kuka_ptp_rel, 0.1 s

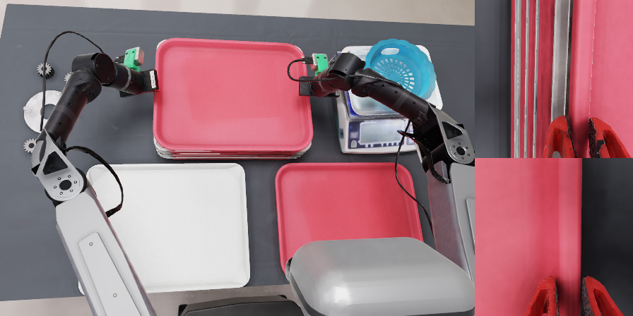R joints 33 164 -113 -20 -75 57, 616 -145 129, 26 0 -96, -3 -100 -1, 10. L joints -31 150 -134 -23 58 -10, 631 293 129, 24 -46 -86, -2 -88 47, 9. Camera 183 206 1010, 27 -14 -95, -7 -99 13

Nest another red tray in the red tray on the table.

R: PTP_REL {A1 -0.04, A2 0.07, A3 -0.11, A4 -0.01, A5 0.03, A6 -0.03}
R: GRIP(0.0)
L: PTP_REL {A1 0.08, A2 0.10, A3 -0.15, A4 -0.03, A5 -0.03, A6 0.08}
L: GRIP(0.0)
